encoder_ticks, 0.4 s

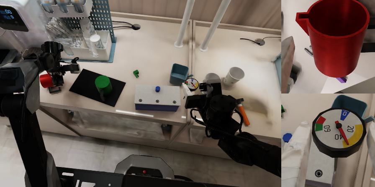R joints 37 96 -42 -35 -22 7, 384 -128 244, 90 24 -36, 24 -97 -5, 50. L joints 11 132 -97 30 16 80, 470 475 83, 30 39 -87, -85 -31 -43, 85. Camera 69 30 762, 45 4 -89, 10 -100 0
2472,3142,1570,1652,1796,2131,50,2174,3554,944,2386,2234,2963,85

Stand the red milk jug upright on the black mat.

2496,3176,1605,1567,1790,2096,7,2174,3554,944,2386,2234,2963,86
